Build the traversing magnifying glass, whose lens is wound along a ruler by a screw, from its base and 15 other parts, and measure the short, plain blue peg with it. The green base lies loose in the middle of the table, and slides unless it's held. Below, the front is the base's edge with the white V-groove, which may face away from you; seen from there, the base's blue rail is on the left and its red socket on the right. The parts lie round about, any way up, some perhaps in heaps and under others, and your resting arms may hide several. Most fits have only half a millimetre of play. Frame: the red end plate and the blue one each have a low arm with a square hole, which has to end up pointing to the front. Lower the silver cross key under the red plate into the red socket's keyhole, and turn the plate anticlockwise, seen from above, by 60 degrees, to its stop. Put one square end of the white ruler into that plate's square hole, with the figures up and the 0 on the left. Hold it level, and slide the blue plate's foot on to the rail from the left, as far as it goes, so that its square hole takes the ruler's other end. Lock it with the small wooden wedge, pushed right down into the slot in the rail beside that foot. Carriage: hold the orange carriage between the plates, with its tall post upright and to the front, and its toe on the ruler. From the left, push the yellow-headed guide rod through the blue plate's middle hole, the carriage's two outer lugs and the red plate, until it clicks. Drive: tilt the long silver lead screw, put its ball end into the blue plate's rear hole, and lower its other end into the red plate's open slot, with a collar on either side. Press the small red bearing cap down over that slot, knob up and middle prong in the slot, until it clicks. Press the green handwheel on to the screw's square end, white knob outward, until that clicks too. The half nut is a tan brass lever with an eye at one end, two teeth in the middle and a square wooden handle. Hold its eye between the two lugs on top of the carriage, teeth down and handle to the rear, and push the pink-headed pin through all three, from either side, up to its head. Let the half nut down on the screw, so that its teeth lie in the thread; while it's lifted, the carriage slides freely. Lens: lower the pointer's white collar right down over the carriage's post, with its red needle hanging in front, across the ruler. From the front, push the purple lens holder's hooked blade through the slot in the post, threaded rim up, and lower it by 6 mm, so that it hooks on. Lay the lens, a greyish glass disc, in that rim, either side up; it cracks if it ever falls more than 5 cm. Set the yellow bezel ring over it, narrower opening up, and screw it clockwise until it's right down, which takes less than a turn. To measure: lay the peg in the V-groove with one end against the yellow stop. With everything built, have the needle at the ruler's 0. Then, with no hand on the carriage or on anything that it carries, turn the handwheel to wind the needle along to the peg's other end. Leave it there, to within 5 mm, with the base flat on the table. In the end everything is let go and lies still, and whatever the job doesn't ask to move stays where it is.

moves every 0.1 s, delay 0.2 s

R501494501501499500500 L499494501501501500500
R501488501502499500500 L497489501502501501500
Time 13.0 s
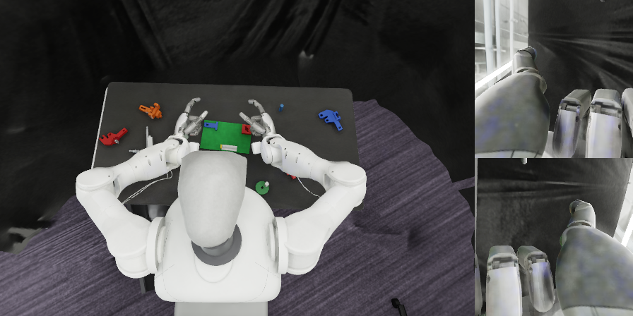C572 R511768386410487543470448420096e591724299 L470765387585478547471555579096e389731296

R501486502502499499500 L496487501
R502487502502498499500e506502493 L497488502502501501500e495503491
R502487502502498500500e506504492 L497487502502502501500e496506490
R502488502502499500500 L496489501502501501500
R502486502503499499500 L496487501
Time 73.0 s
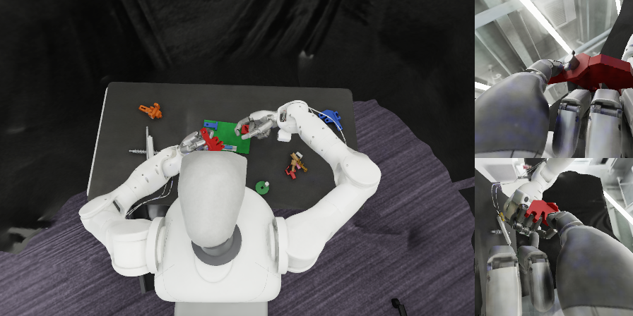C572 R507748351429506430550434444027e595713301 L476740344559424473568528567017e389748276

R496499498499497500500 L505497499500500497490
R496499498499498500500 L504497499500501497490e510510494
R497499498499498500500 L504497499e511512493
R497499498499497500500 L504498499500500498490
R497499498e496493506 L504498499500500498490
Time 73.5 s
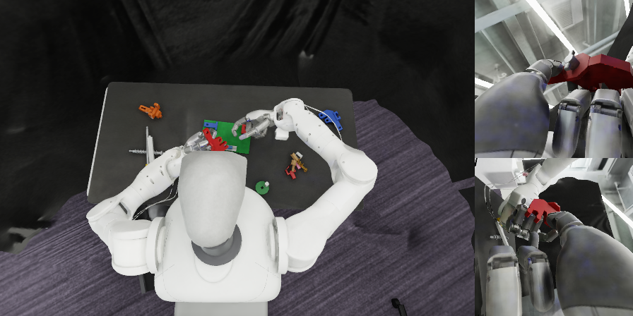C572 R504748350433504426553434447027e593712304 L479738343554420472571525566017e393753274

R497500498499498500500e497492505 L503498499501500498490
R498499499 L503498500501500498490
R498499499500499501500 L503498500e508508495
R498500499500498501500 L502498499500500498490e509508494
R498500499 L503498499
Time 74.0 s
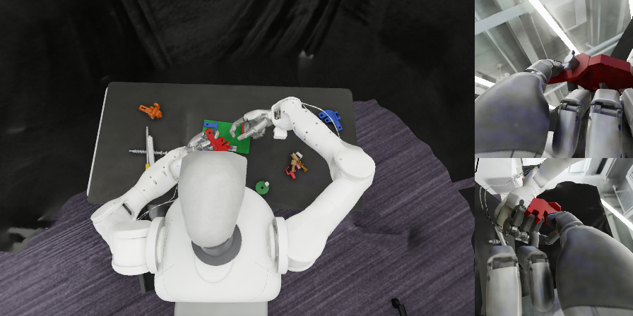C572 R503747350435503424555433450027e591710306 L481737343551419472572522566017e396755274

R498499499499498500500 L503498500500501498490
R498499499e496492505 L503498499
R497500498e497491505 L502498499500500498490
R497499499500499500500 L502498500e508506496
R498499499499498500500 L503498500500500498490e509507496
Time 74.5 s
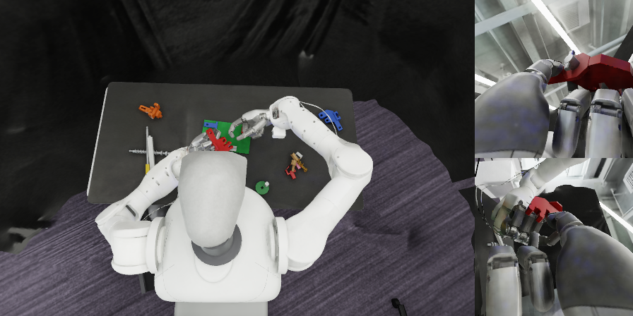C572 R502747349437502422557433452027e589709308 L482737342548417472573520565017e399757272

R499499499 L503499499
hold
hold
hold
hold
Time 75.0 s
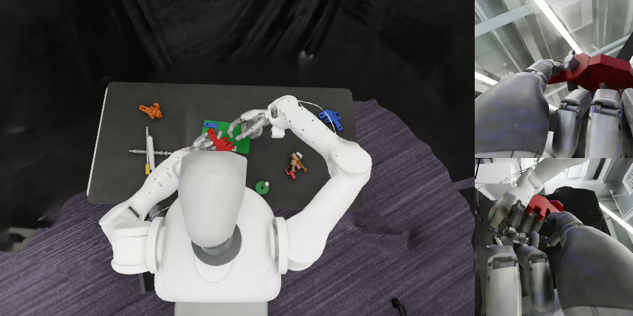C572 R501747349439501421558433454027e589708309 L483736342547416472573519565017e401759271

R498500497
R497500495
R498500496
R498500496500500499500
R498500496
R498500497e499492502
R498500497e499492502
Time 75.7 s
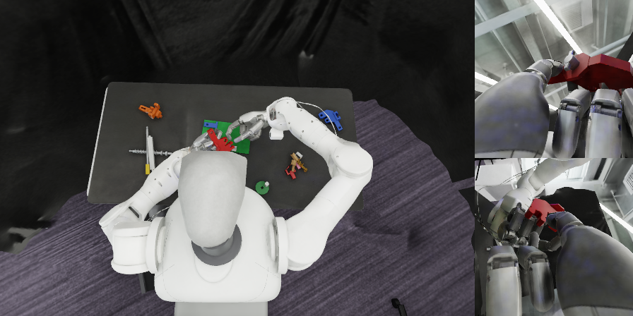C572 R500746347439501421558432454027e589708308 L483736342547416472573519565017e401759271

R498499497
R499500498
R499500498
R499500497501500499500
R499500497
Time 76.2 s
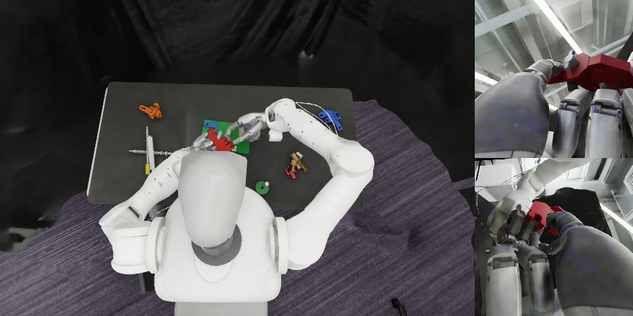C572 R499746345439502421558432454027e589706308 L483736342547416472573519565017e401759271

hold
R499501499e498494503
R498500498e497493503
R498499498
R499500499
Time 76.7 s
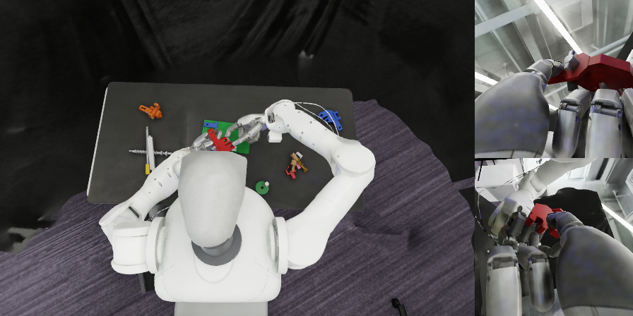C572 R498747344439503421557432454027e590704308 L483736342547416472573519565017e401759271

R499500498
R499500498
hold
hold
hold
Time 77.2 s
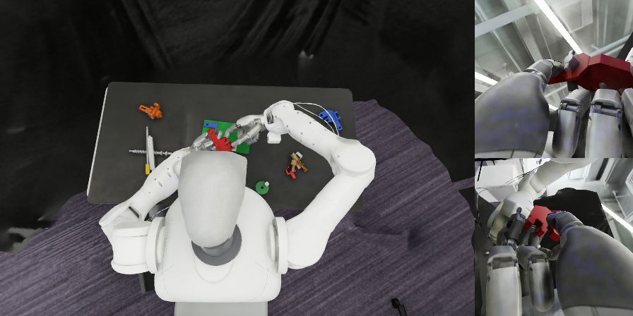C572 R497746343439503421557432454027e590703308 L483736342547416472573519565017e401759271

hold
R500500500500500500472
R500500500500500500472
R500500500500499500493
R500500500500499500493
R500500500500500500493
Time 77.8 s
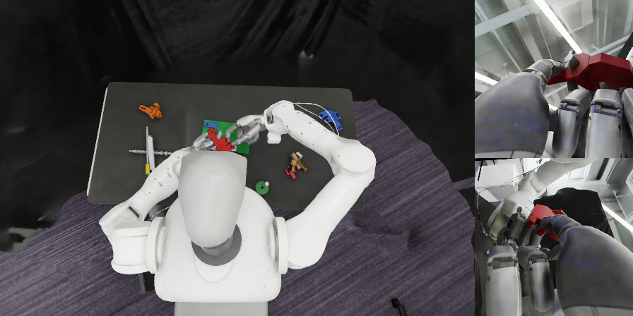C572 R497747343439503421557432454010e590703308 L483736342547416472573519566017e401759271

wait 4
L500500500500500500521
L500500500500500500521
L500500500500500500516
hold
hold
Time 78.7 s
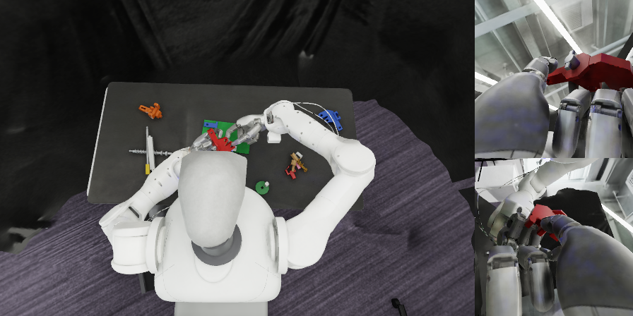C572 R497747343439503421557432454010e589703309 L483736342546416472573518565032e401759271

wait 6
R501500499501499499494 L495503503
R502500499503498497494 L491506505
R502499499504498496494 L489507506
R502499499505498496494 L490507506
R502500499505498496494 L490506506
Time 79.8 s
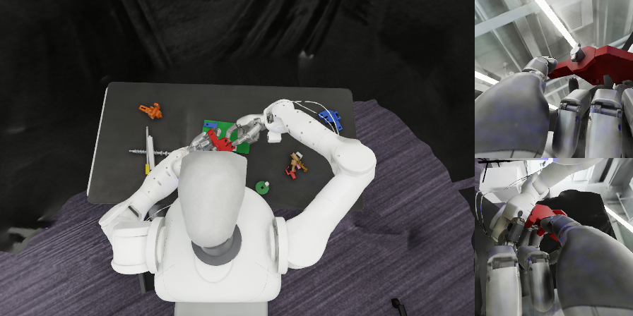C572 R498746343441507420556432453010e590702309 L481738344547416472573519565033e401759272

R502500498504498496494 L490506505
R503500498506497494494e499486502 L496507507501497503500
R504500499508496493494e499483502 L502509509502494507500
R504499499508495493494 L504509509503492508500
R503500499505497495494 L502506505502495505500e505504496
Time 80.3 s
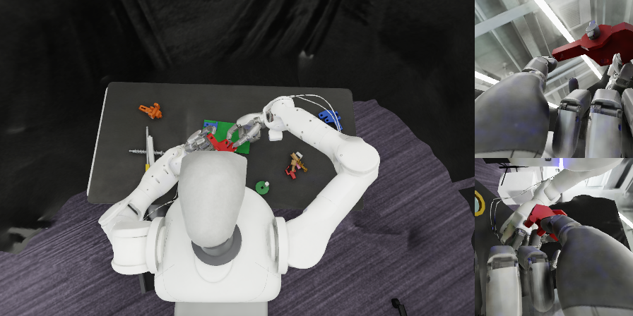C572 R499746342446520418552431449010e590698308 L477742347550418472570520568033e401759273

R503501499505498495494 L502506505501496505500e506505495
R505504500507497493494 L504509508502493507500
R505504501508496493494 L504510509503492508500
R503502501505497496494 L502506505502495505500
R504504502506498496494e497490502 L502506505501495505500
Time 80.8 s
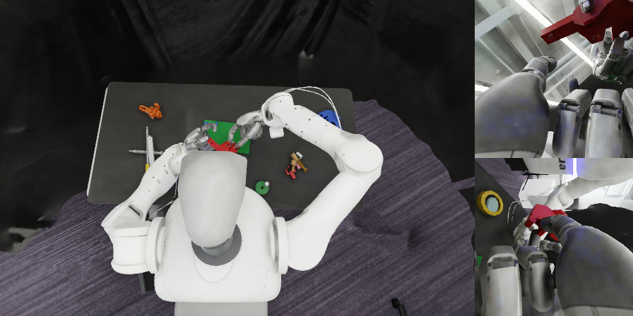C572 R501747341454535418547432444010e590693309 L479746351563427476558525577033e403760271

R506508503508497493494e496488502 L503508508502493507500
R506508504509496493494 L503509509503492508500e507505495
R503505503506497496494 L502506505501496505500e508506494
R503505504505498496494 L503507505501496505500
R506509506508497494494 L504509508502493508500
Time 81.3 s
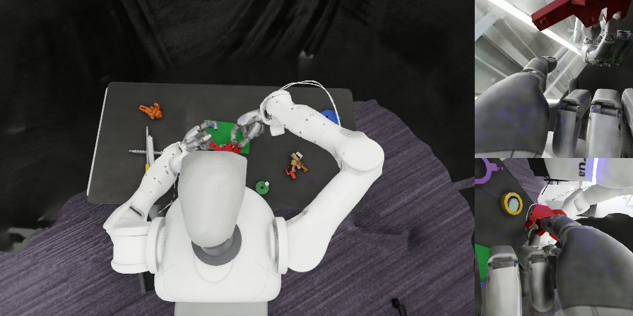C572 R503751342463550421543434438010e589690309 L481750355574435481546528584033e404761270

R507510506509497493494 L504509509502492508500
R504506503506498496494e496491501 L502506505502495505500
R503506505506498496494e495490502 L502505505502495505500
R505508508508497494494 L503508508502494507500e507504497
R506509508509497494494 L504509508502493507500e508505496
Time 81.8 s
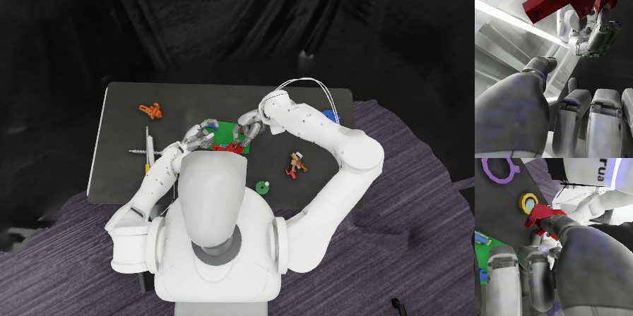C572 R505755344471562427540438432010e588687309 L482754359583445488533529590033e406762269

R504506506506498496494 L503507506501495505500
R504506507506498496494 L502506505502495505500
R506508509508498495494 L503508507502494507500
R506508509508498495494 L504508507502494507500
R505507508507498496494 L503507506502494506500
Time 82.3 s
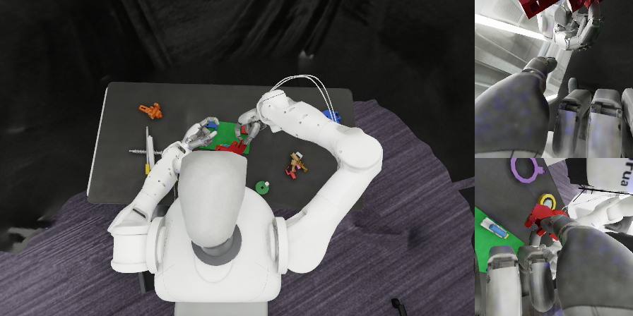C572 R508759348481573435537444426010e586685310 L484758363589455496519529594034e408763269

R504506509507498496494 L503506506502494506500
R505507511508498495494 L503507507502494506500
R505507511508497495494 L504508507502494506500e507504498
R504506510508498496494 L503508507501494506500e507504498
R504506510508498496494 L503508507501494506500
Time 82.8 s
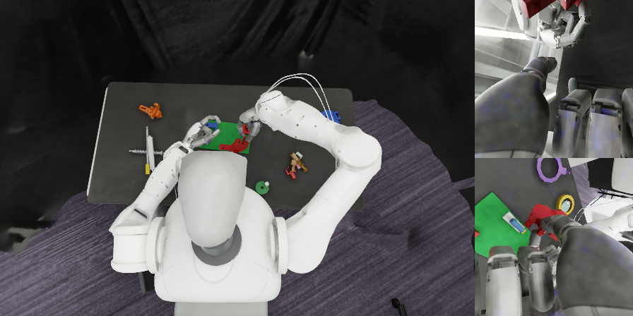C572 R511763353490583445535451420010e586685311 L486762366594466505504526596034e409764268

R505506511508498496494 L503507507502495507500
R504506512508498496494 L503507507502495507500
R504506512508498496494 L503507507502494506500
R502504507505499497494 L503505503501496503500
R502504507505499498494 L503505503501497503500
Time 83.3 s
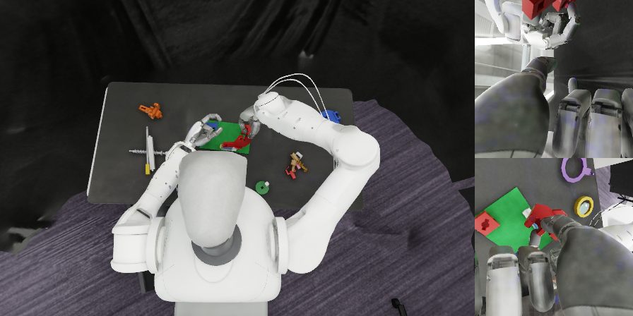C572 R513767359499591457535461415010e584684312 L487767370596477515491522597034e411765268

R503505511507498497494 L503507506501495506500
R504506512507498496494 L503507507501494506500
R504506512508499496494 L503506507502494506500
R503504508505499498494 L502505504501496504500
R502505507505499498494 L502505504501497504500
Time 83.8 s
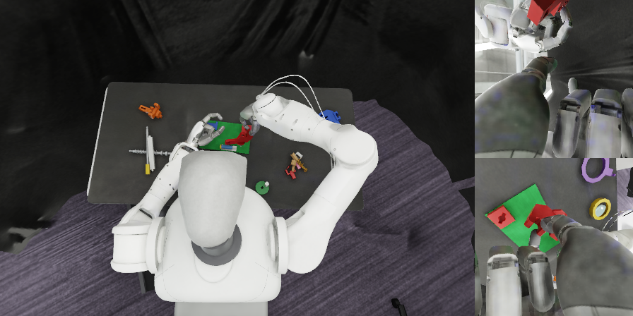C572 R515770364506595468535468412010e583684313 L489770373596485523480518596034e413765269

R502507510507499497494 L503506506502496505500
R502508511507498497494 L503506506502495506500
R503507512507498497494 L503507506501495506500
R502506510506499497494 L502505505501496504500
R502507509506499497494 L502505505501496504500
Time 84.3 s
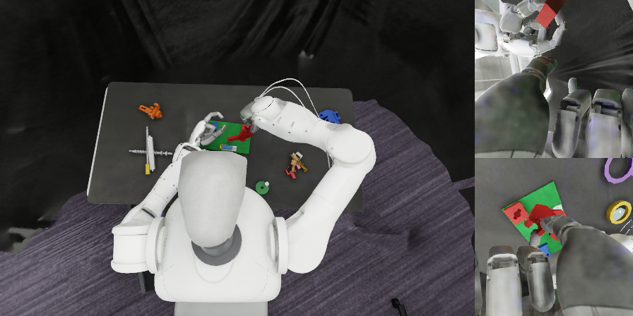C572 R517774369511597479536477410010e582685314 L490773376595493531470513595034e415765269

R502508510507499498494 L503506505501495505500
R501507510506499498494 L503505505502495505500
R501506509505499498494e494499503 L502504505502496504500
R501506508505499498494 L502504504501497503500
R501505507505499498494 L502504503500497503500
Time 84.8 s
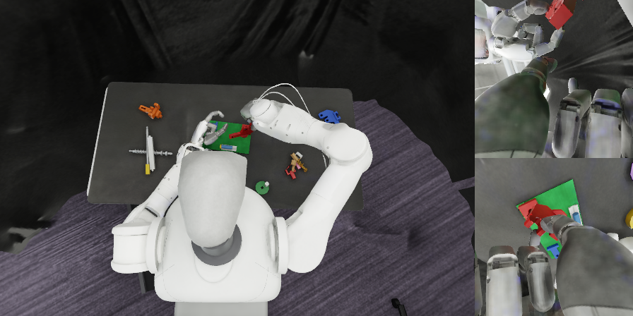C572 R518778374516598490536485408010e580687315 L491776379592500539461507592034e417766270

R501504505504499498494 L502503503500498503500
R501504505503499499494 L501501501
R501504506503500499494
R501503505503500499494
R501503505503499499494
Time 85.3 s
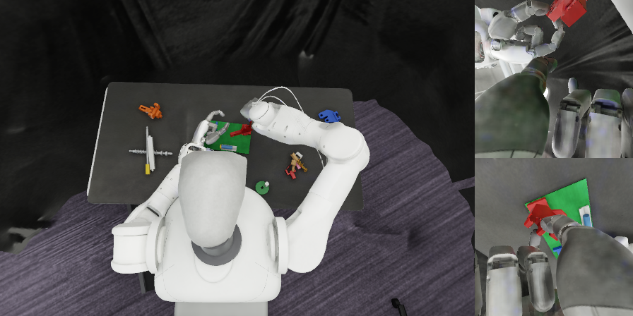C572 R518781377519598497537490408010e578687316 L492777380591503542458505590034e418766271

R501503504503499499494
R500503504503500499494
R500502504
R501502503502499499494
R501502503
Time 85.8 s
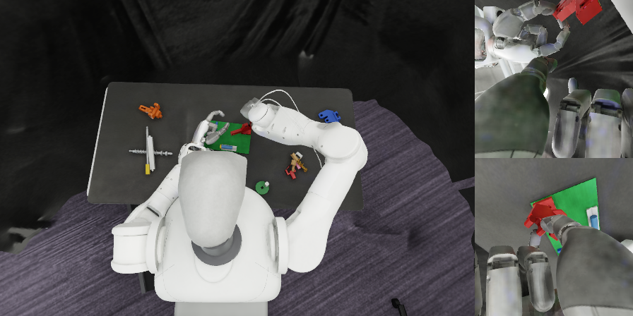C572 R519782379520598502537494407010e577688317 L492777380591504542458505590034e418766271

R500502503502500499494
R500501503
R500501502502499499494
R500502503
R500502503502500499494
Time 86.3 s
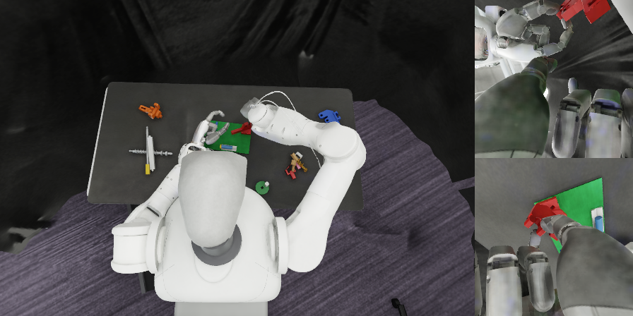C572 R519783380522598505538496408010e576689317 L492777380591504542458505590034e418766271

R501501503
R501502502502499499494
R500502503
R500501503
hold
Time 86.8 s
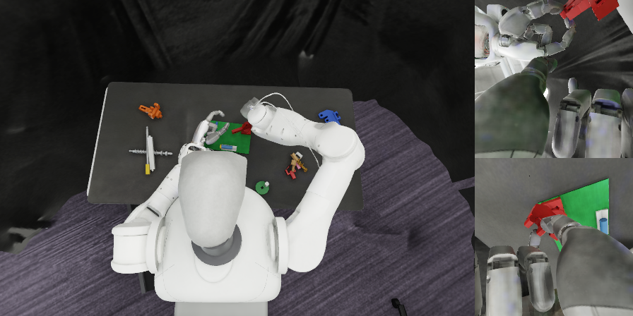C572 R519785382523597508539498408010e576689318 L492777380591504542458505590034e418766271

hold
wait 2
R500501500502499500494
R500502501
R501503501502500500494
R501503501
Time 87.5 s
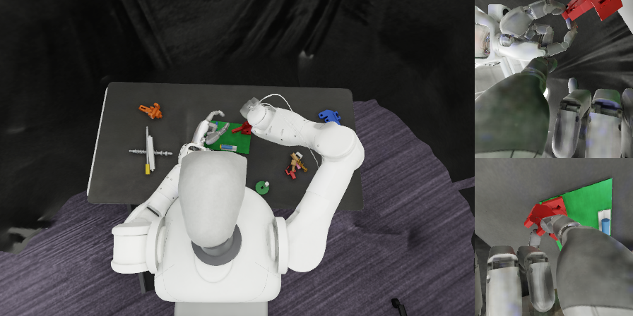C572 R519785382523597509539500408010e576690318 L492777380591504542458505590034e418766271

R501503501502499500494
R501503501
R501503501501499499494
hold
hold
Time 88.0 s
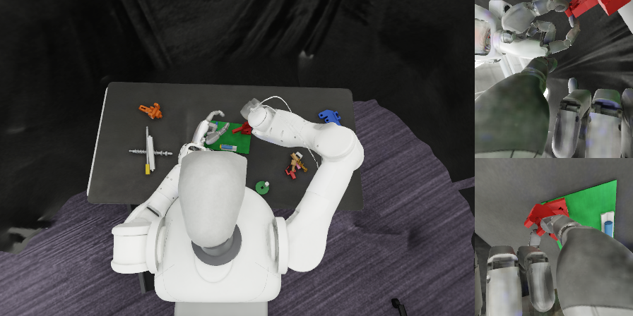C572 R520787383523597512540502408010e576691318 L492777380591504542458505590034e418766271

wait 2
R500502500
R500503500
R500502500
R500502500
R500503500
